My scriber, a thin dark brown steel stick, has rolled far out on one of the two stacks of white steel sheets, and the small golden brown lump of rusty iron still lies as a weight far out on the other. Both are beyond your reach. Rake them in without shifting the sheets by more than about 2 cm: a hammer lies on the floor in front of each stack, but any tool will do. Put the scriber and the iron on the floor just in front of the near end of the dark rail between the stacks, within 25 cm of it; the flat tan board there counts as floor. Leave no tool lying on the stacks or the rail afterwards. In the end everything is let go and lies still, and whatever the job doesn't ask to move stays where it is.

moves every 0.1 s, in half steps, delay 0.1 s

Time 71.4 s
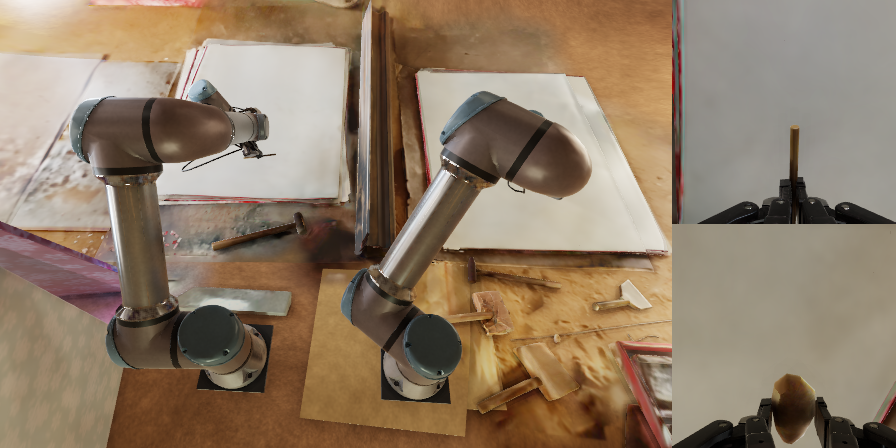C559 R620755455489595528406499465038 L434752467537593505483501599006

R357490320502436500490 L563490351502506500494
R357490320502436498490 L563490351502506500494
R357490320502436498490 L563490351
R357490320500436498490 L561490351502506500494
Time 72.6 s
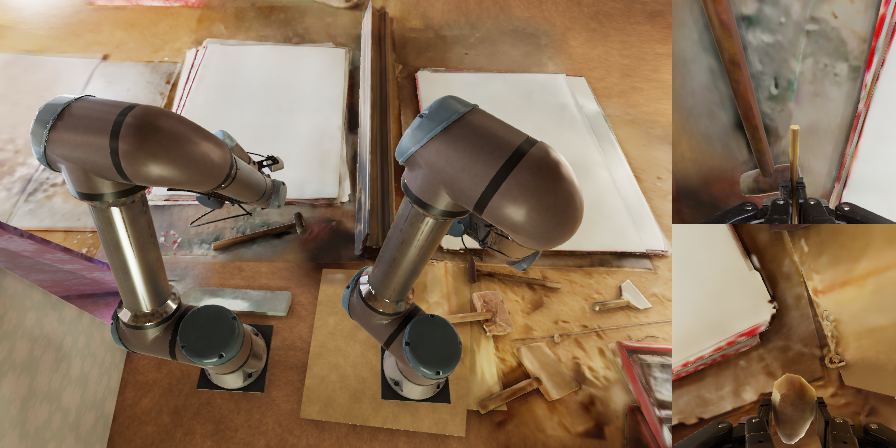C559 R569752391472595512461500408038 L456750413537593503490501600006

R363500328500438500490 L560492353502506500494
R369506333500440500490 L560492355
R393532364500452500490 L554492364500506498494
R414558392500462500490 L550494373
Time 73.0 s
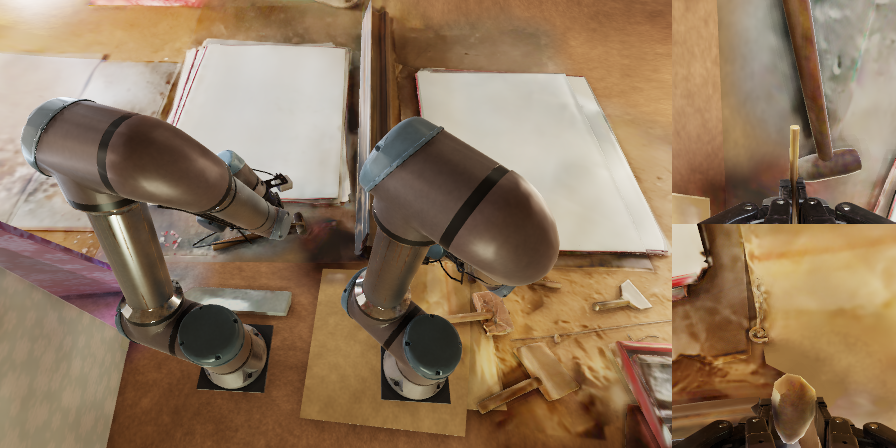C559 R553752370469595504485500401038 L464750395537593502493500600006

R444586428500474500490 L542494396
R465606457500484500490 L534496417
R480598476500492500490 L527496434
R490584488 L523496443502502500494
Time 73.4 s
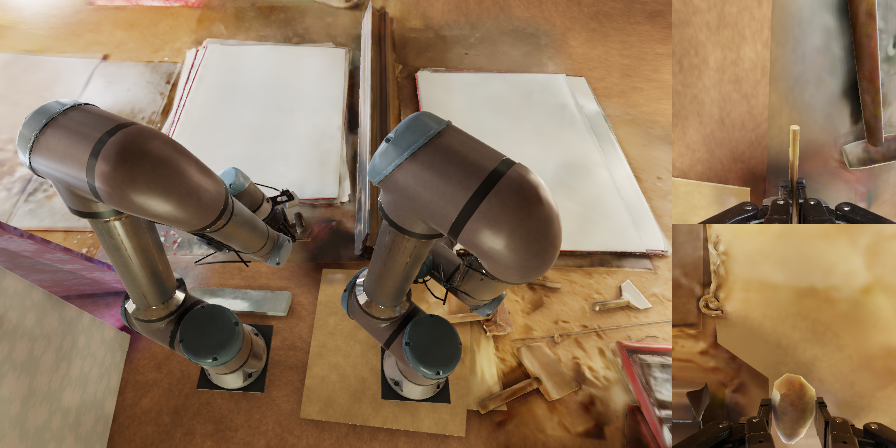C559 R547762362469595501495500400038 L468750383538593501494501600006

R493556493 L518496461
R497534495 L513496474
R498518498 L507496487
R498508498 L503496494
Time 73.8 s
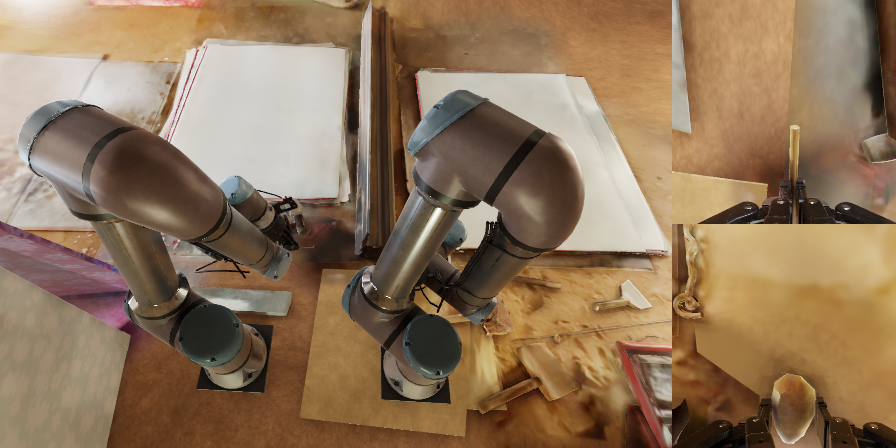C559 R546769361469595501496500400038 L470749378537593501495500600006

R498504500 L502496498
hold
hold
hold
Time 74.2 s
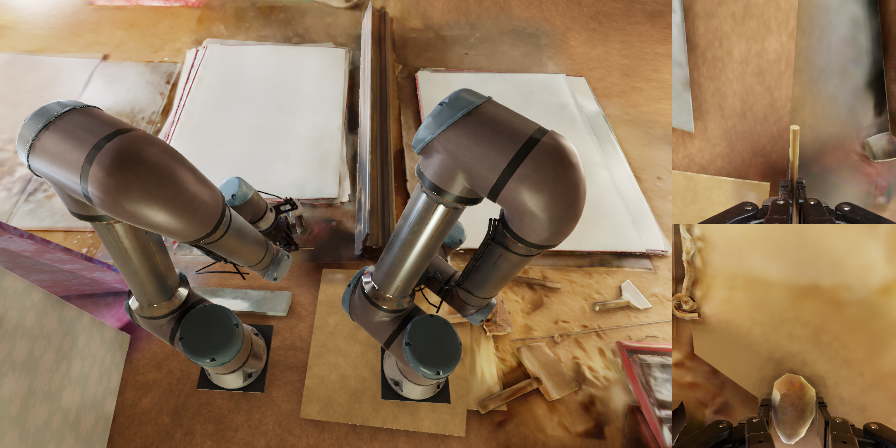C559 R546769361469595501496500400038 L471749378537593502495500600006

hold
hold
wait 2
R502500500500500500521
R502500500500500500521
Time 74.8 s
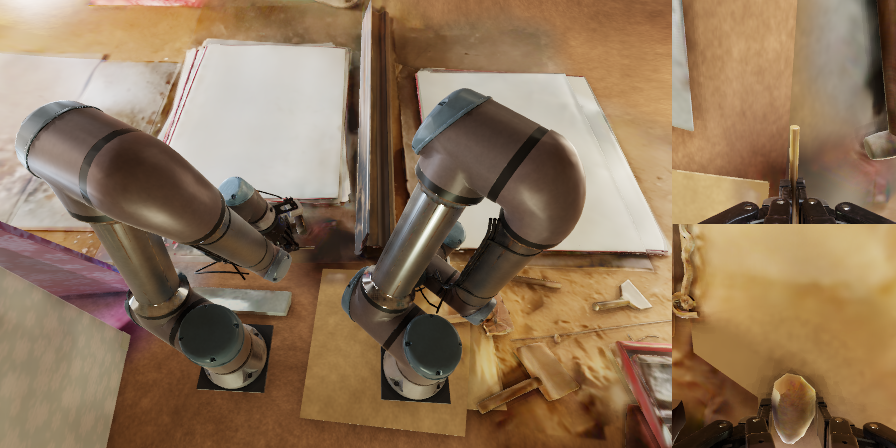C559 R546769361469595501496500400038 L471749378537593502495500600006

R502500500500500500521
R502500500500500500521
R502488500500500500514
R502478500
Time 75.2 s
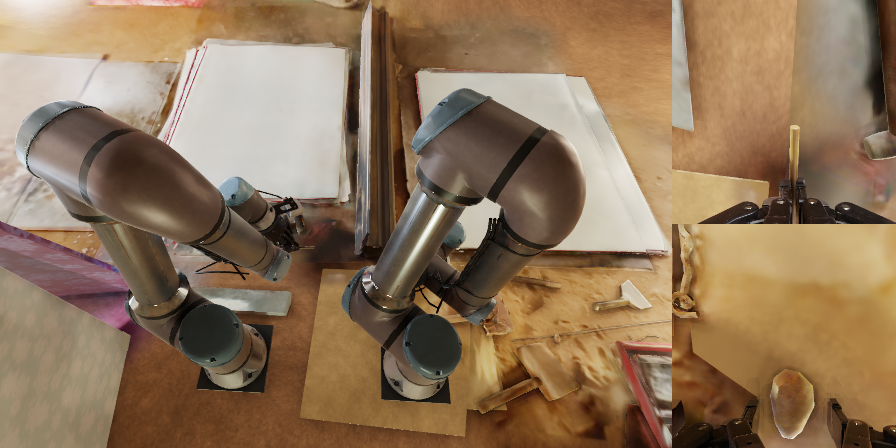C559 R546769361469595501496500400058 L471749378537593502495500600006

R502446500 L511502498
R504418501 L520502493
R523396506 L550504483
R544384512 L576506474
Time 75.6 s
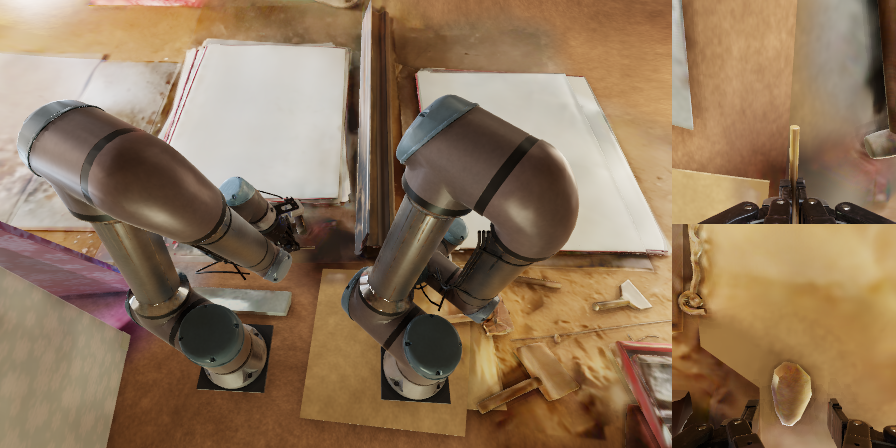C559 R546763361469595501496499400058 L472749378537593502495500600006

R589398525 L613508460
R626416534 L646508450
R661438542 L670510440
R686454547 L688510433
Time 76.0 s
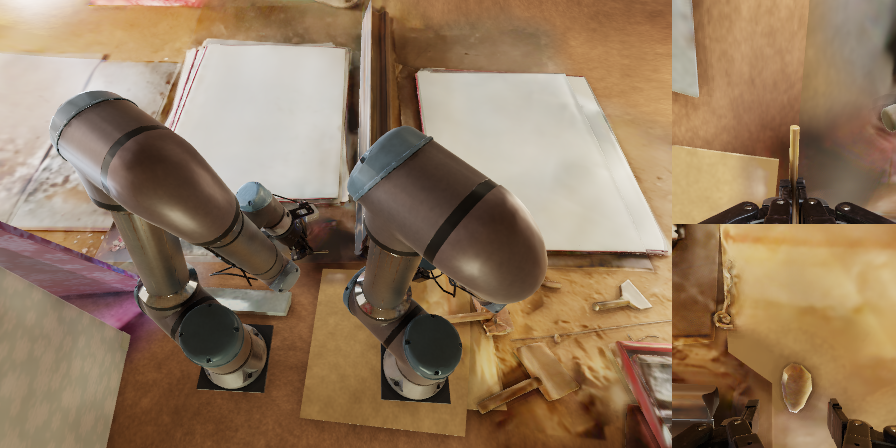C559 R557751365469595501496500400058 L486750373537593502495500600006

R700464552 L688518433
R708470553 L681524434
R710474554 L648548448
R708476553 L614572458
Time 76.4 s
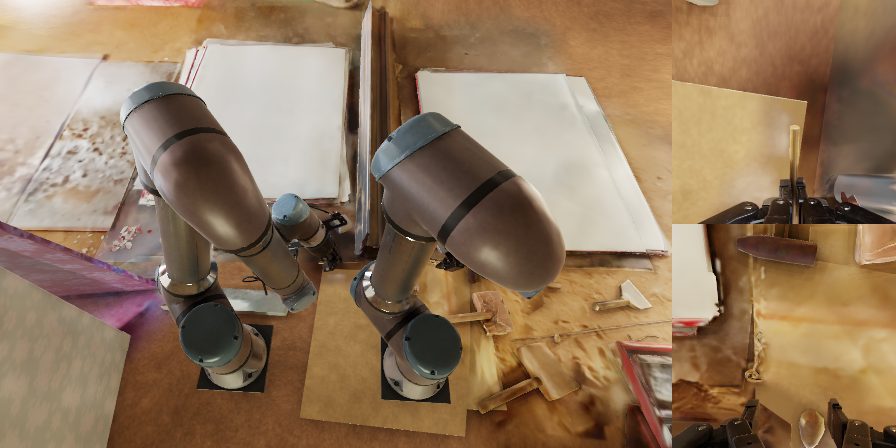C559 R581746371469595501496500400058 L508752366537593502495500600006

R688480548 L572594473
R669482542 L542608483
R632488533 L522598490
R601490525 L509582494
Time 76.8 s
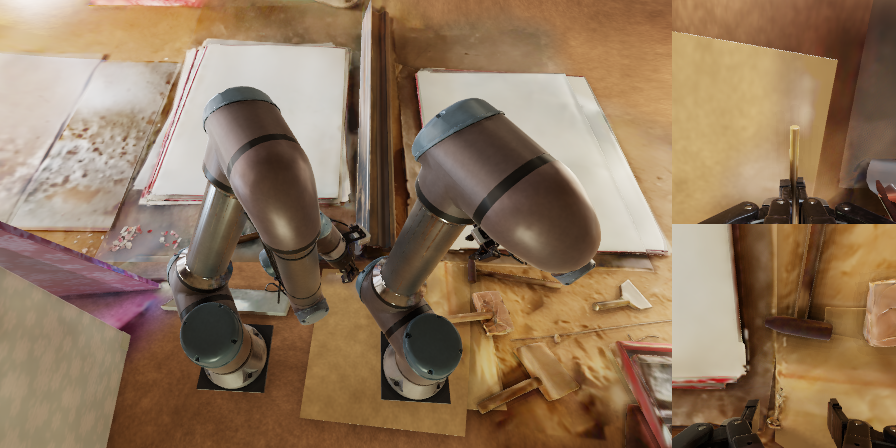C559 R603744377469595501496500400058 L517763363537593502495500600006

R566494516 L505554497
R541498510 L502534498
R521500506 L500518500
R512500502 L500508500
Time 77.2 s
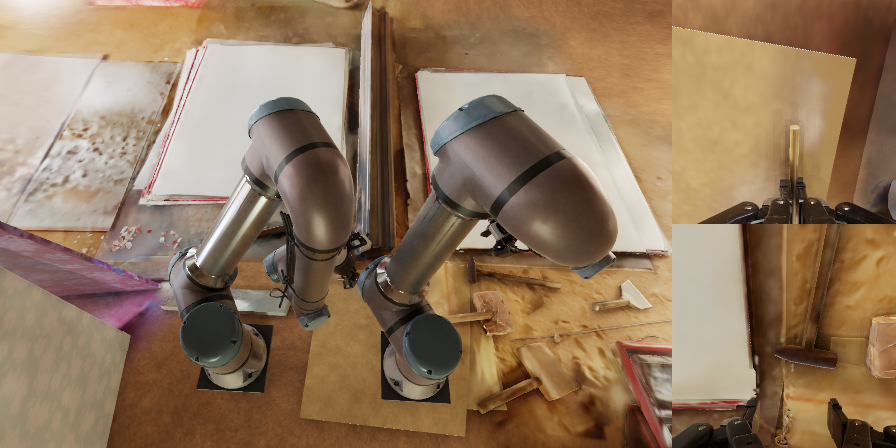C559 R611743379469595501496500400058 L517770362537593502495500600006

R506502501
hold
hold
hold
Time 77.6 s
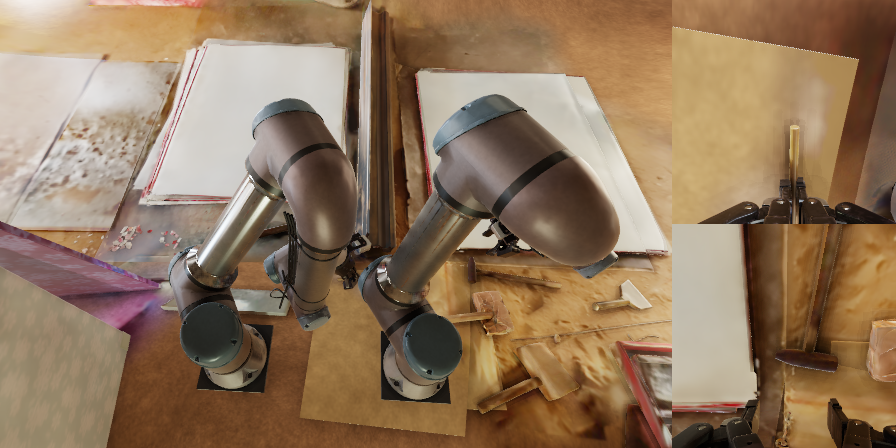C559 R612743379469595501496500400058 L517770362537593502495500600006

hold
hold
L500500500500500500520
L500500500500500500520
L500500500500500500520
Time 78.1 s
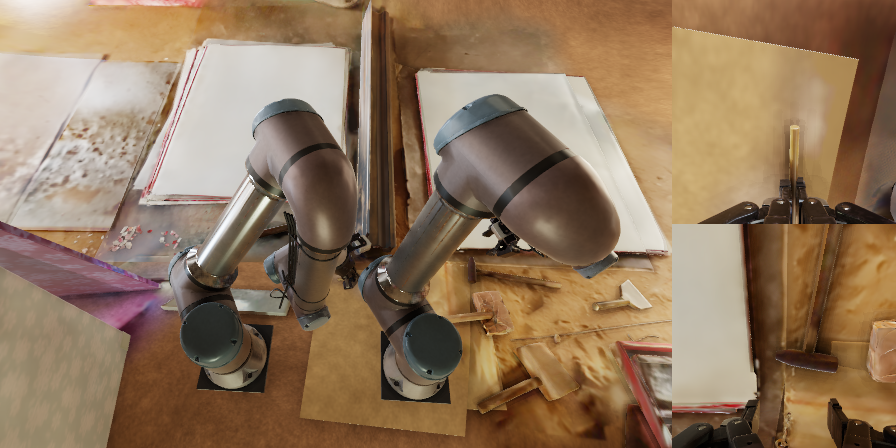C559 R612743379469595501496500400058 L517770362537593502495500600006

L500500500500500500520
L500488500500500500517
L500476500
L498444500
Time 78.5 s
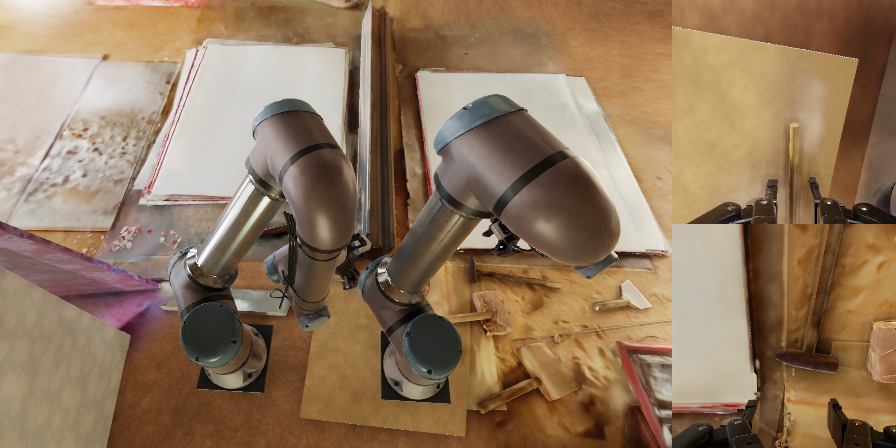C559 R612743379469595501496500400058 L517770363537593502495500600026

L498414500
L475386505
L451366511
L408372523
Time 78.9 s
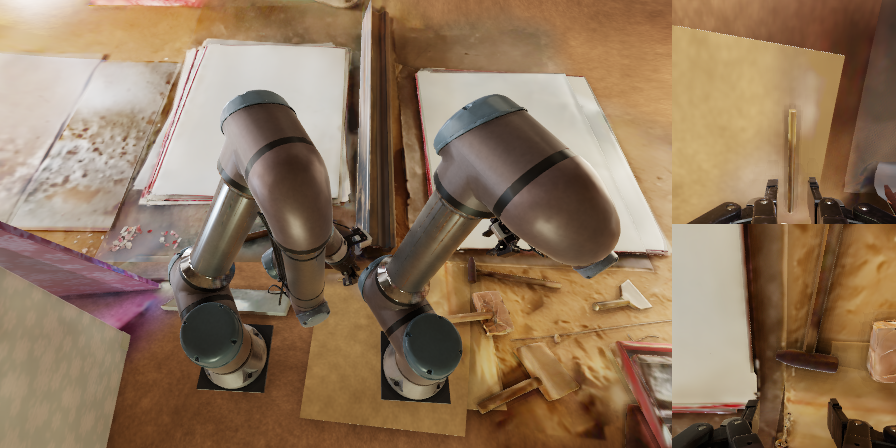C559 R612743379469595501496500400058 L516759363537593502495500600026

L372382533
L357404534
L355422534
L381444527
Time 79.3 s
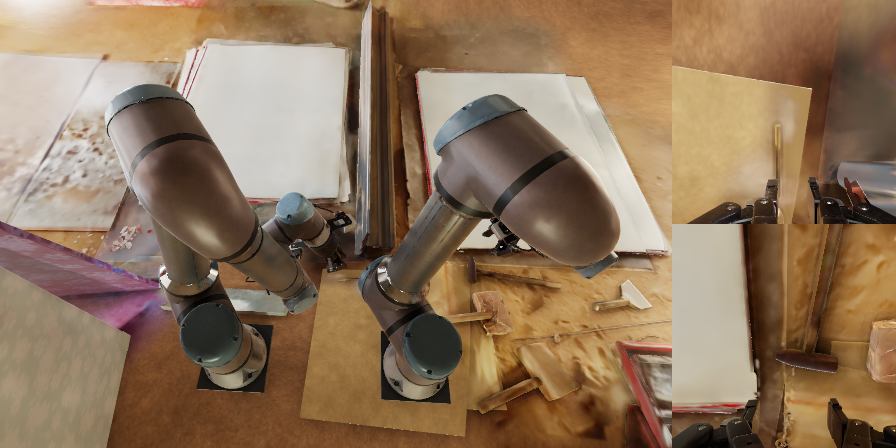C559 R612743379469595501496500400058 L502745367537593502495500600026

L406460521
L441474513
L464486507
L481492503
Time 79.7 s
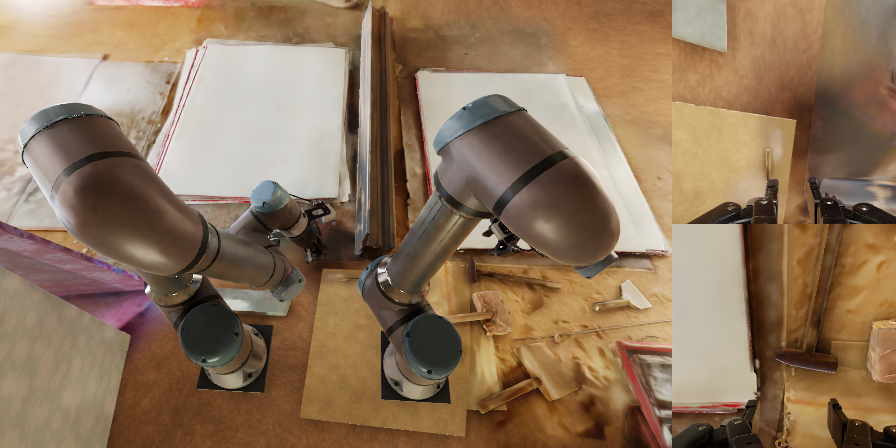C559 R612743379469595501496500400058 L491741370537593502495500600026

L490496500
L496498499
hold
hold
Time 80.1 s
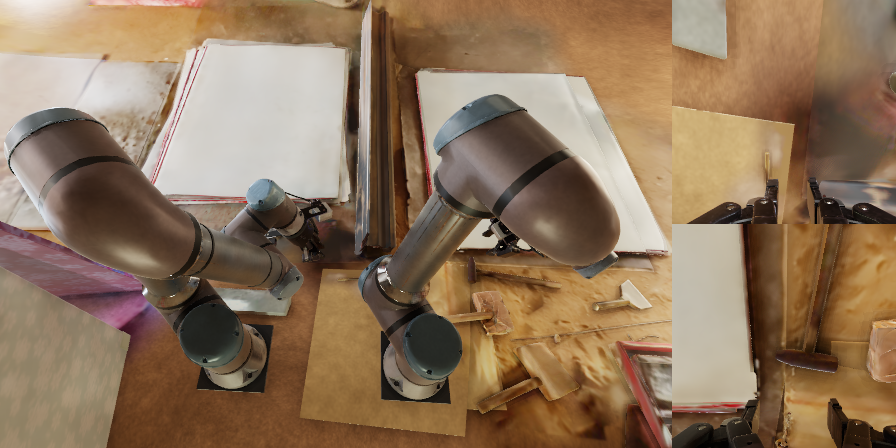C559 R612743379469595501496500400058 L490740370537593502495500600026

hold
hold
hold
hold
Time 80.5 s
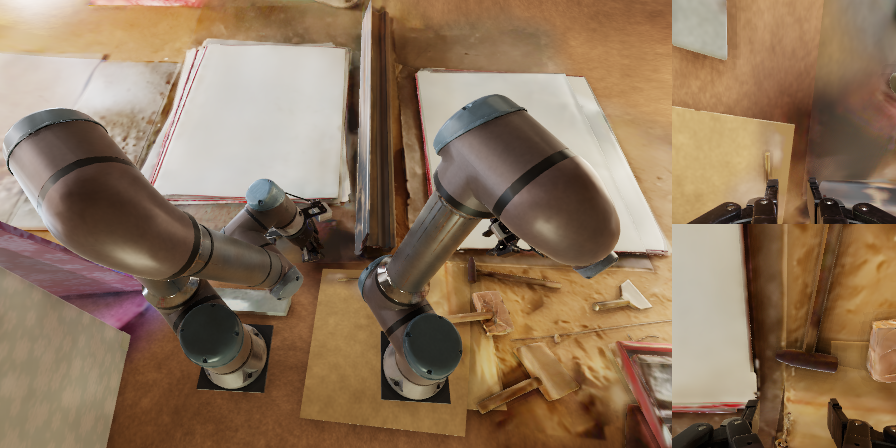C559 R612743379469595501496500400058 L490740370537593502495500600026

hold
hold
hold
hold
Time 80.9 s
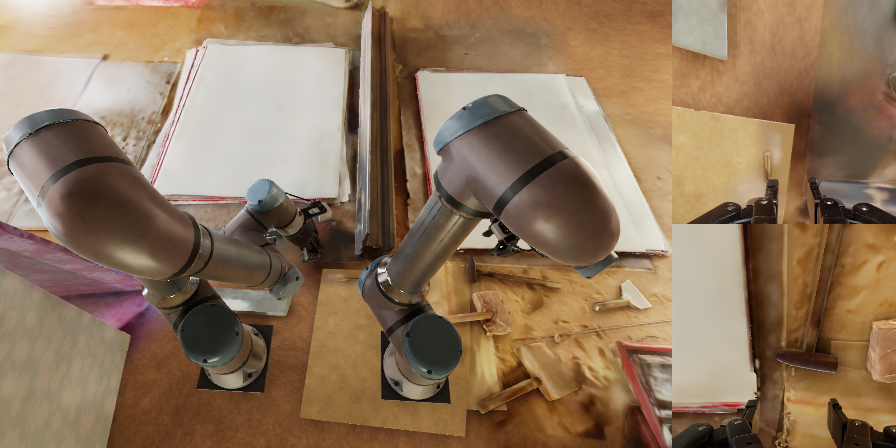C559 R612743379469595501496500400058 L490740370537593502495500600026

hold
hold
hold
hold
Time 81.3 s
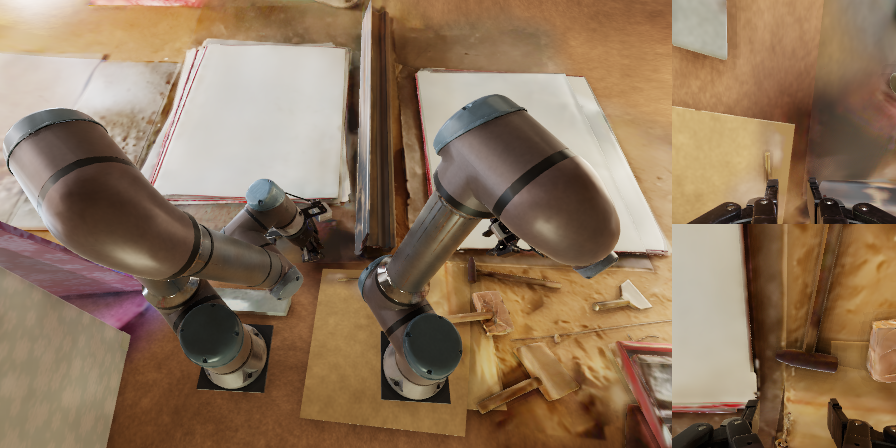C559 R612743379469595501496500400058 L490740370537593502495500600026

done
